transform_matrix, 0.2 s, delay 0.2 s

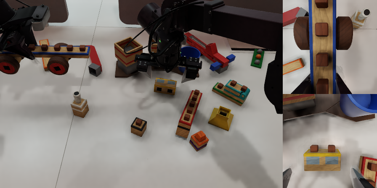R 425 -42 60, 27 -7 -96, -20 -98 2, 87. L 426 312 143, 2 -36 -93, -100 0 -2, 31. Camera -74 40 533, 68 -2 -74, 0 -100 2
right matrix: 0.942 -0.202 0.267 0.425 -0.190 -0.979 -0.070 -0.042 0.276 0.015 -0.961 0.060; gripper: 0.087
left matrix: -0.009 -1.000 0.021 0.426 -0.933 0.001 -0.359 0.312 0.359 -0.023 -0.933 0.143; gripper: 0.031

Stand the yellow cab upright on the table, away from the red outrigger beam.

right matrix: 0.942 -0.201 0.267 0.425 -0.190 -0.979 -0.069 -0.042 0.276 0.014 -0.961 0.060; gripper: 0.088
left matrix: 0.004 -1.000 -0.007 0.420 -0.930 -0.001 -0.368 0.311 0.368 0.007 -0.930 0.144; gripper: 0.000
